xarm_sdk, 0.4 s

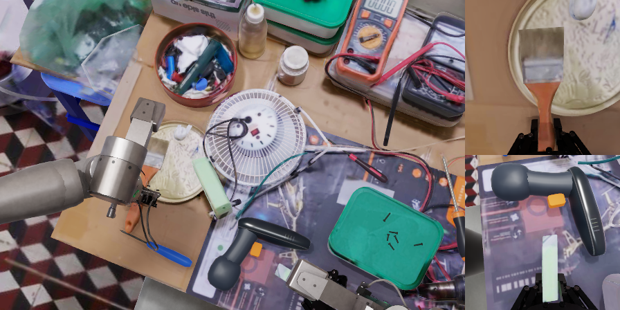R 195 -93 16, 12 50 -86, 97 -22 1, 21. L 250 242 18, 1 0 -100, 5 -100 0, 20. Camera 132 26 1097, 22 7 -97, 31 -95 0
right.set_servo_cartesian([194.9, -93.5, 16.1, 179.4, -30.7, 77.5])
right.set_gripper_position(249)
left.set_servo_cartesian([250.3, 242.1, 17.8, -179.9, -0.4, 2.8])
left.set_gripper_position(243)

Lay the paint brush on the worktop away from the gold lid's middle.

right.set_servo_cartesian([194.2, -94.2, 31.2, 179.3, -30.8, 77.6])
right.set_gripper_position(0)
left.set_servo_cartesian([248.6, 241.2, 25.7, -179.8, -0.2, 2.7])
left.set_gripper_position(0)
